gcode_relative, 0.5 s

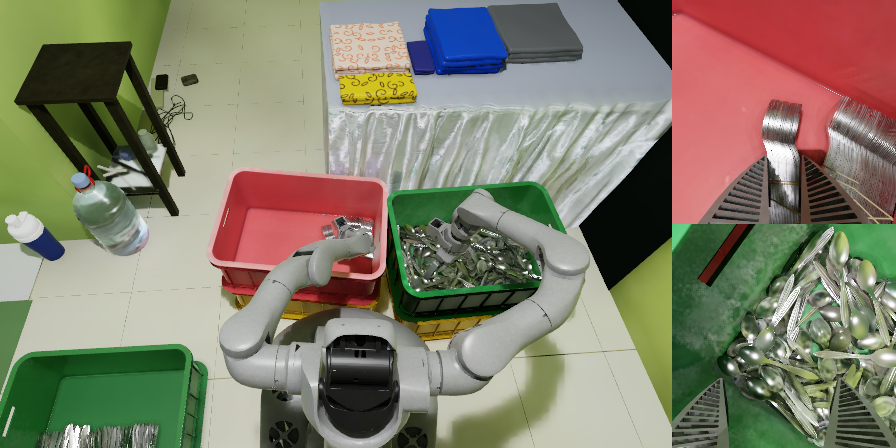R 464 -303 190, 3 4 -100, 70 -72 -1, 119. L 649 66 26, 47 28 -84, 51 -86 0, 33. Camera -197 41 1481, 54 1 -84, 3 -100 1

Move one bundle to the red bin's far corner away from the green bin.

T2 G91 G1 X-1.5 Y14.4 Z16.6 A0.0 B0.1 C-0.1 S0.0
